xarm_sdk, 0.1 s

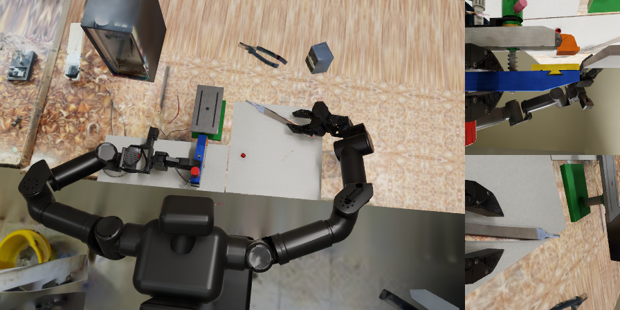R 559 -324 51, 28 71 -64, 93 -36 0, 48. L 297 22 144, 2 -100 -2, 1 -2 100, 26. Camera -20 -146 1445, 28 3 -96, 13 -99 0
right.set_servo_cartesian([559.4, -324.1, 50.8, -179.9, -50.1, 68.6])
right.set_gripper_position(399)
left.set_servo_cartesian([297.0, 22.0, 143.7, 91.3, 0.4, 1.2])
left.set_gripper_position(214)

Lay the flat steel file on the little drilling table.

right.set_servo_cartesian([561.8, -316.4, 45.1, -179.4, -49.7, 68.1])
right.set_gripper_position(294)
left.set_servo_cartesian([297.7, 20.2, 147.5, 90.3, 0.5, 1.5])
left.set_gripper_position(0)
